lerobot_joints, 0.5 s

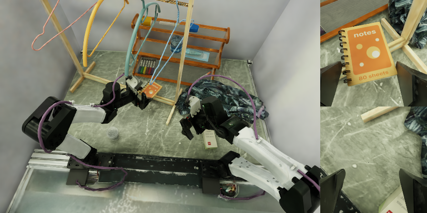R joints 37 49 32 -30 -12 -7, 172 -138 112, 42 56 -71, 76 -65 -6, 85. L joints -28 84 25 47 21 4, 326 79 131, 67 -72 -18, -73 -68 2, 85. Camera -181 -15 841, 52 2 -85, 6 -100 1
{"right_j1.pos": 37.2, "right_j2.pos": 49.3, "right_j3.pos": 32.1, "right_j4.pos": -30.0, "right_j5.pos": -11.8, "right_j6.pos": -7.5, "right_grip.pos": 98, "left_j1.pos": -27.6, "left_j2.pos": 83.8, "left_j3.pos": 24.8, "left_j4.pos": 47.0, "left_j5.pos": 20.9, "left_j6.pos": 3.8, "left_grip.pos": 98}

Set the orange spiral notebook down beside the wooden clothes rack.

{"right_j1.pos": 37.5, "right_j2.pos": 62.2, "right_j3.pos": 37.6, "right_j4.pos": -19.4, "right_j5.pos": -27.7, "right_j6.pos": -22.0, "right_grip.pos": 100, "left_j1.pos": -18.8, "left_j2.pos": 72.4, "left_j3.pos": 18.4, "left_j4.pos": 33.8, "left_j5.pos": 49.0, "left_j6.pos": 14.8, "left_grip.pos": 73}
